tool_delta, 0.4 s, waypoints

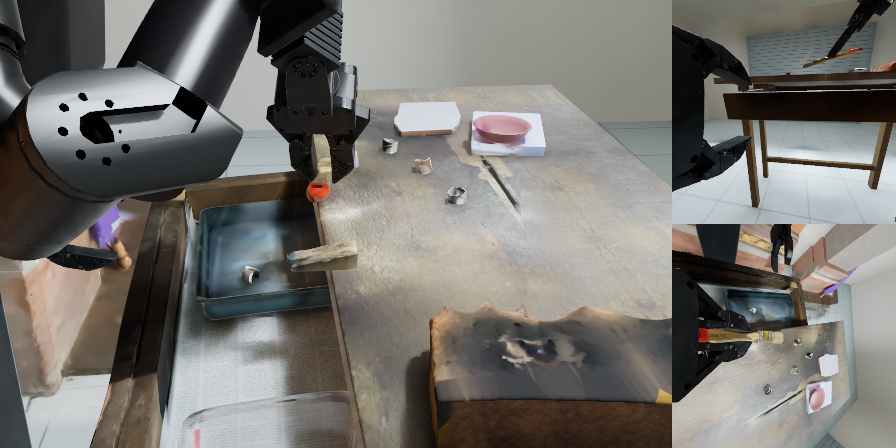R -13 353 884, 5 80 60, 100 0 -7, 18. L -305 530 1091, 97 22 11, -22 97 -2, 93. Camera 425, 0 43 90, 100 0 0

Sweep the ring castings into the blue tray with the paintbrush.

R499557503503503497482 L500500500500500500500
